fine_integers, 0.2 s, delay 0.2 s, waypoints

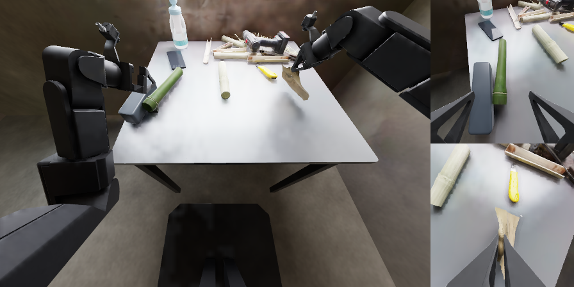R 700 -272 124, 46 21 -86, 43 -90 1, 8. L 603 272 138, 72 -19 -67, -25 -97 0, 99. Base. Camera 218 24 396, 50 0 -86, 0 -100 0
70049,-27175,12415,-28599,-6557,-7731,846,60272,27204,13795,27579,-3515,12250,9916,0,0,0

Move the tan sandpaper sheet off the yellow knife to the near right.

68194,-26248,6554,-28660,-6517,-7378,0,60283,27205,13763,27611,-3495,12160,9910,0,0,-2
